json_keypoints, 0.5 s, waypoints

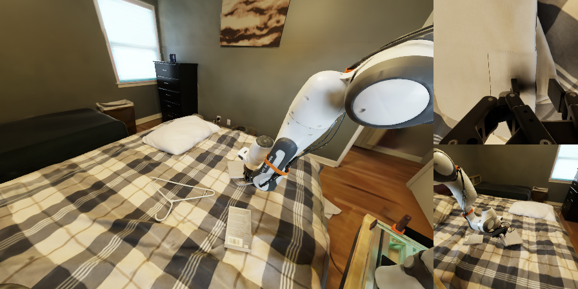R 608 -56 58, 29 -24 -93, -72 58 -38, 40. Camera 262 488 641, 65 -56 -52, -63 -77 6
{"arm": {"points": [572.4, -27.9, 168.7, 629.4, -73.5, 68.8, 586.2, -38.9, 46.3]}}

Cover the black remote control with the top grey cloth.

{"arm": {"points": [544.3, -4.9, 244.1, 617.2, -63.3, 152.6, 542.1, -3.6, 113.4]}}
